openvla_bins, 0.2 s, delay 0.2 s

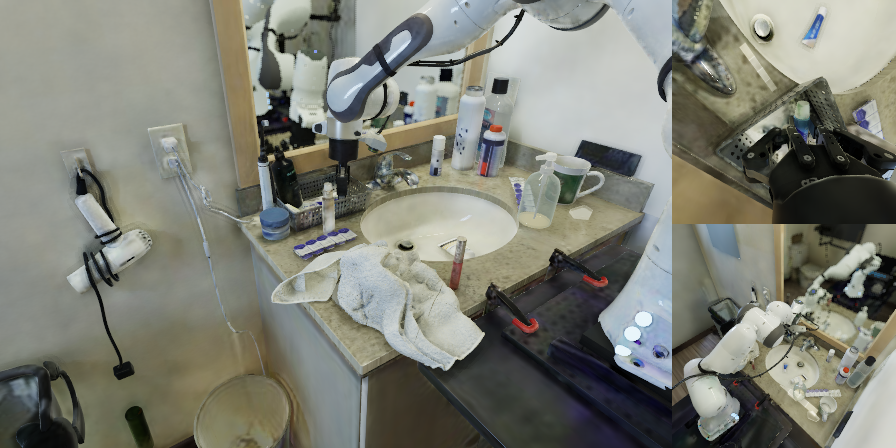R 15 -58 1035, -3 93 37, -4 36 -93, 30. Camera 503, -1 -86 -51

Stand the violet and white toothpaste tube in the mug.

132 105 113 128 130 125 0
